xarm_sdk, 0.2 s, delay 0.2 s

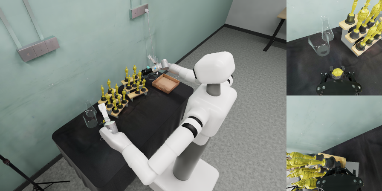R 706 -239 153, 73 52 -45, -2 -64 -77, 0. L 554 342 135, 71 -29 -64, -38 -92 0, 28. Camera -118 752 1115, 45 -57 -69, -78 -62 0
right.set_servo_cartesian([706.4, -238.6, 152.9, -120.2, -26.9, -39.9])
right.set_gripper_position(0)
left.set_servo_cartesian([553.6, 342.5, 135.4, 179.9, -50.3, -22.3])
left.set_gripper_position(339)

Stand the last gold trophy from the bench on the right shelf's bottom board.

right.set_servo_cartesian([706.4, -238.6, 152.9, -120.4, -26.8, -39.9])
left.set_servo_cartesian([548.7, 228.9, 172.4, 179.4, -51.0, -25.6])
left.set_gripper_position(0)
